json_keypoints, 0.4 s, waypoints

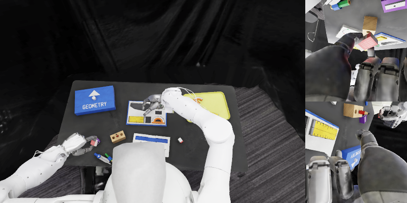R 493 12 137, -54 56 -63, -81 -14 58, 53, tips -51 -66 201, -49 -129 201, -22 -77 99, -3 -78 93, 16 -85 82. L 310 306 118, 21 -49 -85, 89 -26 37, 21, tips -46 77 196, -48 108 195, -28 75 100, -8 77 94, 9 86 86. Camera 78 -28 1154, 43 -1 -90, -1 -100 0
{"right": {"points": [558.5, -55.3, 212.0, 522.7, 16.7, 115.7, 463.8, 6.6, 157.7], "thumb": [-51.1, -65.8, 201.1], "index": [-49.1, -128.7, 200.5], "middle": [-22.3, -77.1, 98.7], "ring": [-2.7, -78.1, 93.0], "little": [15.9, -85.0, 82.5]}, "left": {"points": [285.2, 364.6, 219.9, 328.3, 300.9, 125.5, 291.7, 311.5, 110.5], "thumb": [-46.2, 77.4, 195.6], "index": [-47.9, 107.5, 195.3], "middle": [-27.6, 74.9, 99.9], "ring": [-7.9, 76.9, 94.0], "little": [9.4, 85.9, 86.2]}}

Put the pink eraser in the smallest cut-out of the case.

{"right": {"points": [524.8, -11.1, 177.0, 459.9, 82.8, 123.8, 417.7, 55.1, 180.9], "thumb": [-50.7, -66.7, 201.0], "index": [-49.1, -128.5, 200.5], "middle": [-22.3, -77.2, 98.6]}, "left": {"points": [306.3, 289.2, 214.6, 368.3, 200.3, 160.3, 340.1, 198.0, 142.2], "ring": [-7.8, 76.8, 94.2], "little": [9.4, 86.0, 86.1]}}
